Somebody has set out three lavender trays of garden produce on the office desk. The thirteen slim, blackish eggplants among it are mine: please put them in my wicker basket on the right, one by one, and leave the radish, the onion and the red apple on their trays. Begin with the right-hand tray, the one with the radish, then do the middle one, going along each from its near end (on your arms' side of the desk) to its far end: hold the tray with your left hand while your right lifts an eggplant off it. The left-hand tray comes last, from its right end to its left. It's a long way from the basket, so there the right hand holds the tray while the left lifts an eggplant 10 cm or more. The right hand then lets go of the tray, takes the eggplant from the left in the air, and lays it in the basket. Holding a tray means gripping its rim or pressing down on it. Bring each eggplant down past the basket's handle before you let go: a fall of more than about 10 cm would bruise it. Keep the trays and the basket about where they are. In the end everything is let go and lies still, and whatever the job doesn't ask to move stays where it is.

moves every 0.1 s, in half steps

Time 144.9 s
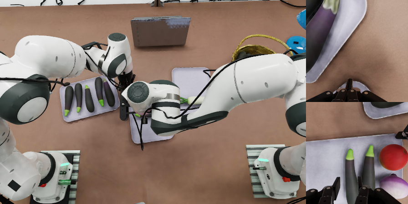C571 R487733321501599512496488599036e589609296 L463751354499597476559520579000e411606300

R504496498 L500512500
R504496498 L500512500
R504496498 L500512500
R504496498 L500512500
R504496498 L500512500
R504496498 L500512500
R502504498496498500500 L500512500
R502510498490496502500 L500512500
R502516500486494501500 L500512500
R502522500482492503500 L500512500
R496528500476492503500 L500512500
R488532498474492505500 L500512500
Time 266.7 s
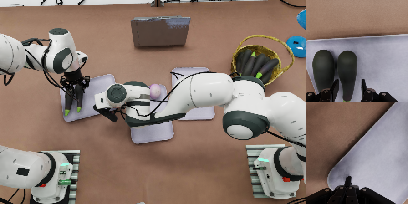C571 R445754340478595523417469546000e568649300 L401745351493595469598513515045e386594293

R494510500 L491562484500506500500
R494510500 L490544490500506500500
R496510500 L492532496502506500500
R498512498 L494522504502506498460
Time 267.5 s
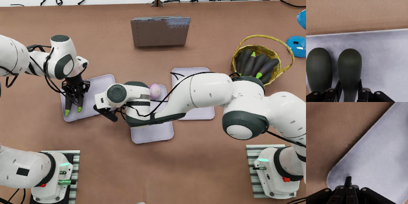C571 R445754340477595523417469546000e568650300 L400751347493595469598513515032e387595296

R504520496 L496512510502506500468
R504518496 L494510504502506500490
R504518496 L494508500502506498490
R504518496 L494480500
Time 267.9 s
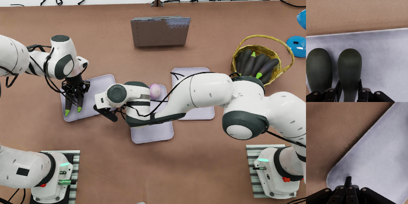C571 R445754340477595523417469546000e568650300 L400751347492595469598513514032e387595295

R504518496 L494450498
R506518496 L500424510
R508518494 L505404520
R510518494 L509392528
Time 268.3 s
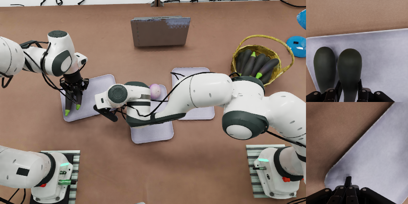C571 R444755341476594523417467545000e568650300 L400743349493595470598512513032e386593291

R510518494 L509412526
R510518494 L517422537
R510518494 L524432545496504498490
R510518494 L532432555
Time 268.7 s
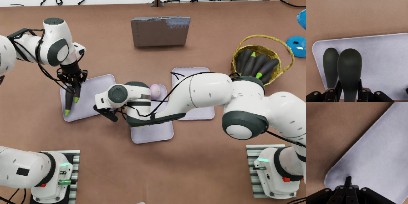C571 R444755341475594523417467545000e568650300 L402731355493596471598512513032e385591286

R510518494 L528444547
R510518494 L534448553
R510518494 L540452558496504498490
R510518494 L546452566494504496490
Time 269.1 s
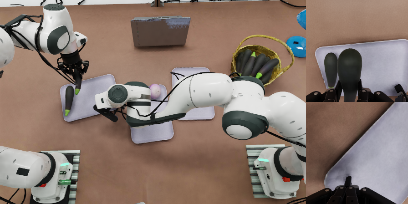C571 R444755341475594523417467545000e568650300 L406723363493596473599511511032e385591286

R510518494 L566464563494504496490
R510518494 L584476555492504496490
R510518494 L588488543492502496490
R510518494 L601498528492500496490
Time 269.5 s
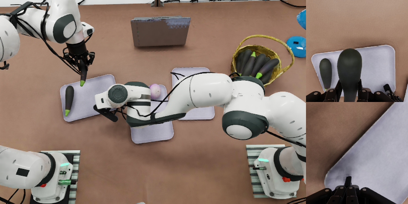C571 R444755341475594523417467545000e568650300 L414718371492596474599510508032e387593290

R510518496 L607504518492498494490
R510518496 L614504510492496494490
R510518496 L588504505492496496490
R508494498 L588502503492496496490
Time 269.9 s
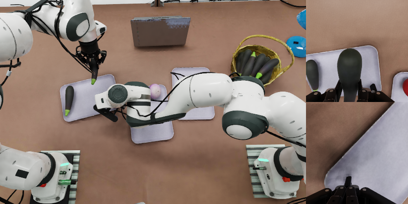C571 R444755341475594523417467545000e568650300 L427718372493596474599509506032e391595294

R506472500 L592502502492496496490
R504450502 L606502500492496494490
R504448502 L588504499490496496490
R524428501500498494540 L590504499490496496490
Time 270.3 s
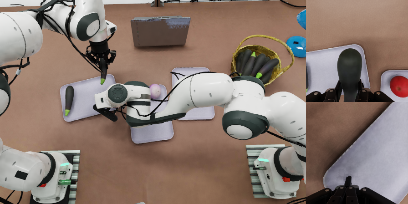C571 R444753341475594524417467545000e568648300 L438718372494596474600508505032e394597296

R546412496500494492540 L594504500490496496490
R566398491500492488540 L604504500492496494490
R567408487500492488540 L588504499492496496490
R583416481500490488540 L592504494492496496490
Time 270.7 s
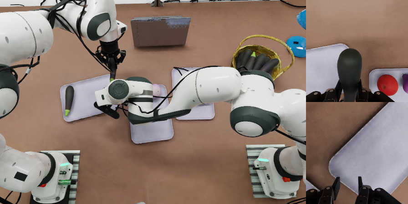C571 R448744342477594525415468542043e571640301 L450718372495596474600507504032e397599299

R595424476501488486528 L596504492490496496490
R607430472501488486515 L609502488490496496490
R589440475500490488500 L588502491490496496490
R591436475502488490500 L591504487490498496490
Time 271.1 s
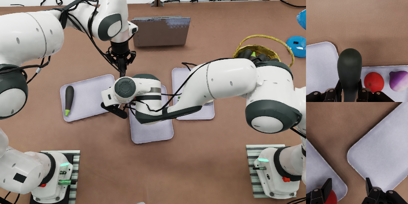C571 R459738340481595524412473538065e577628301 L461718371495596474600506504032e401602301

R593434476504486490500 L595504484490498496490
R599430474504486488500 L605502478492496496490
R581438479502488492500 L587502481492496496490
R583436479502488492500 L589504477492496496490
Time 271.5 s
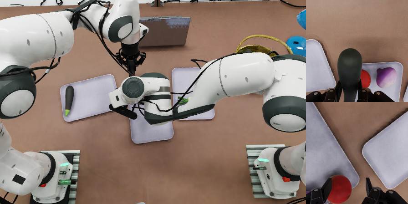C571 R469733338484596524408477533065e584618300 L473718369496597475600504502032e405604303

R589434479504488492500 L593504478490496496490
R597432478504486490500 L603504474490496496490
R579440479502490492500 L585504479490496498490
R583436479502490492500 L589506477490498498490
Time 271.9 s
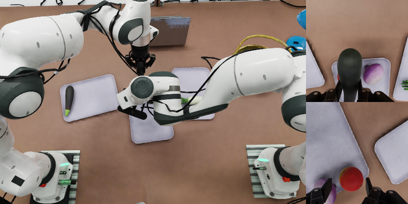C571 R479728336487596525406480527065e590610298 L484718366497597474600503502032e409607304

R587434477502488492500 L593506476490498498490
R597432474502488490500 L603506474490498496490
R581440477502490492500 L585506477492498498490
R587438475500492492500 L589506477492498498490
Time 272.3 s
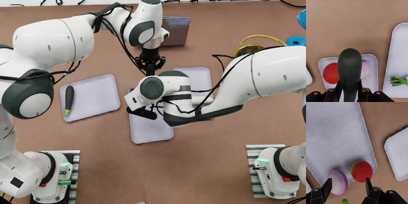C571 R488722335489596527404483521065e597603295 L495718364499597474600502501031e414611305

R591436471500490490500 L593504478492498498490
R599432472500490490500 L603502478492498498490
R583440475500492492500 L581504481492498500490
R589442477502492490500 L573504487492498500490
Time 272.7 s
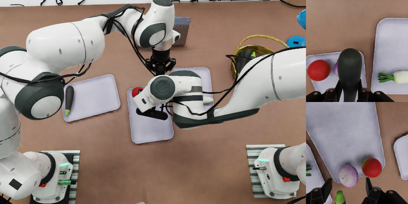C571 R498717333492596527402487516065e604596290 L507718361500597474600500500031e419616306

R597444478502490490500 L564504490492498500490
R607442476502490488500 L564502494492498500490
R602444506503488486500 L550500496492498502490
R591446535505486486500 L538502497494498502490
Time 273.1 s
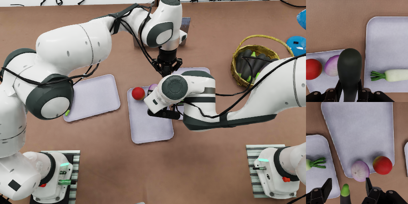C571 R509712333495596528401492509065e611591284 L514717361501596473600499500031e422620308

R578452557505486486500 L524502499494496502490
R551458570503488486500 L516504499494496502490
R527462575503490486500 L510504496494498502490
R512466554500492490500 L510504494494498502490
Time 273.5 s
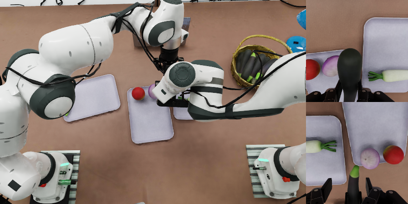C571 R517709344499595531400498502065e614590283 L515717361501596473600499500031e423621308

R492490542500496494500 L510506494494498504490
R483514529 L508506492494498504490
R483524521 L510508492494498502490
R487528522 L512508494
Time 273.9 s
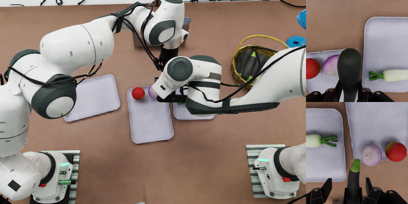C571 R517711348500595530400500500065e613592286 L515717361500596472600500500031e424622309

R487526520 L510506494
R489520520 L508500496
R487514516 L504496496
R487508514 L502494496
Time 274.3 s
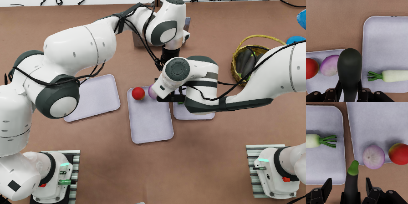C571 R517716349501596529400501499065e611594290 L516718361500596471600500501031e425624309

R489504514 L500496496
R489504514 L498498496
R489502514 L498498498
R490500512 L496498498
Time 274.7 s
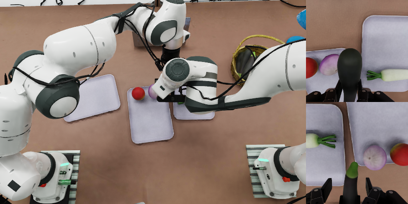C571 R517718350501596529400501499065e610594291 L517718361501596470600500501031e425624309

R490498510 L496498500
R490494510502502502460 L496498500
R490490508502502502460 L496498500
R490488508504502502460 L496498500
